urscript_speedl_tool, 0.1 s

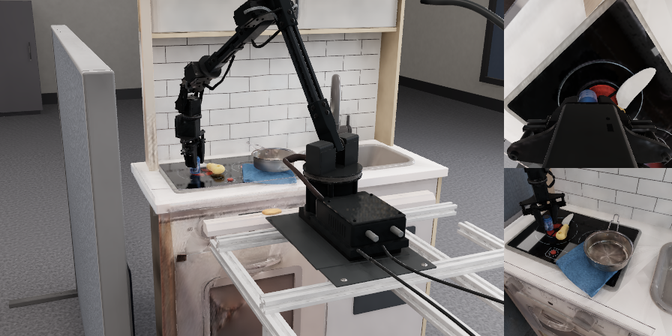R -121 356 1174, 1 100 0, 35 0 94, 21. Camera 454, 0 30 95, 100 0 0

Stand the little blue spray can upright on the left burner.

speedl(in_tool([0.007, 0.006, -0.006, 0.00, 0.00, 0.00]), a=5)
rq_move(74)
